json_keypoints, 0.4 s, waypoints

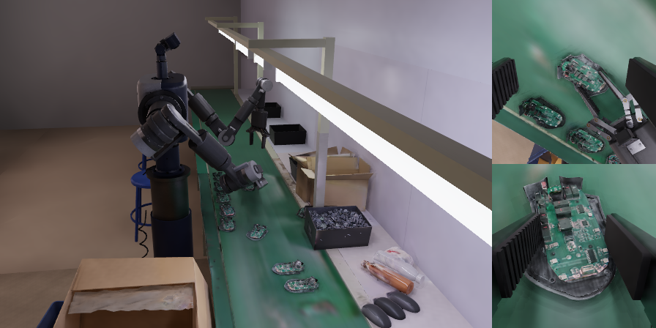R 393 314 22, 9 83 -56, 99 -11 -1, 47. L 449 407 198, -6 -2 -100, 65 -76 -2, 74. Camera 83 -1769 904, 13 93 -34, 99 -14 0
{"right": {"points": [382.7, 214.5, 88.8, 359.8, 317.4, 22.3, 426.9, 309.7, 21.5]}, "left": {"points": [456.9, 409.3, 317.3, 479.9, 370.8, 196.4, 418.9, 443.0, 198.8]}}

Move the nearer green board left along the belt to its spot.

{"right": {"points": [383.3, 203.4, 119.4, 346.5, 307.7, 53.0, 440.7, 296.9, 51.5]}, "left": {"points": [456.9, 409.2, 316.6, 480.0, 370.7, 195.7, 419.0, 442.8, 198.0]}}
